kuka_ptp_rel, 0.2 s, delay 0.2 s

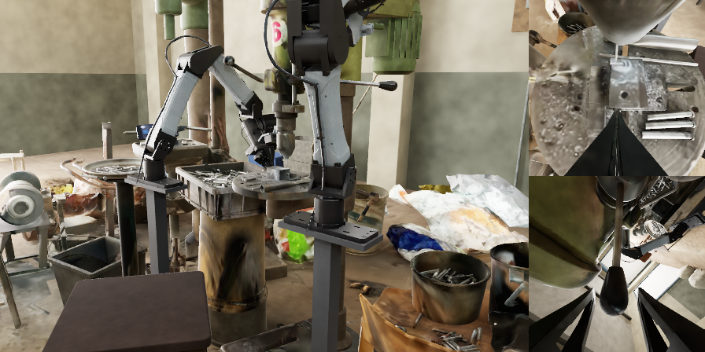R joints 6 71 101 -68 -71 101, 196 -128 634, 15 97 -20, -75 -2 -66, 58. L joints -13 117 71 -42 42 84, 324 121 191, -13 -66 -74, -99 14 5, 0. Camera -733 -772 486, 73 64 -22, 66 -75 0

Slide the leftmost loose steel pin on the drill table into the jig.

R: GRIP(58.9)
L: PTP_REL {A1 3.50, A2 -1.29, A3 2.26, A4 -6.56, A5 0.67, A6 5.24}
L: GRIP(41.8)
